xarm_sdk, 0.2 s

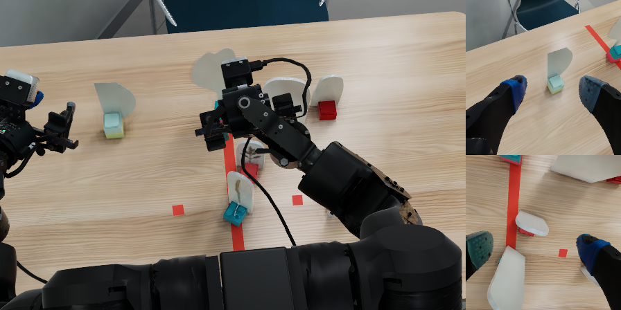R 368 -50 152, 36 -10 -93, 8 -99 14, 76. L 412 258 219, 79 -40 -47, -45 -89 0, 51. Camera -154 39 1120, 44 -5 -90, -11 -99 0
right.set_servo_cartesian([368.0, -49.6, 151.5, 171.5, -20.0, 7.8])
right.set_gripper_position(697)
left.set_servo_cartesian([411.9, 258.5, 219.3, 180.0, -61.9, -26.9])
left.set_gripper_position(466)

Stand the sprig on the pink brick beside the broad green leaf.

right.set_servo_cartesian([364.6, -50.2, 145.9, 174.3, -17.8, 1.6])
right.set_gripper_position(702)
left.set_servo_cartesian([411.8, 258.4, 219.4, 180.0, -61.9, -27.0])
left.set_gripper_position(472)
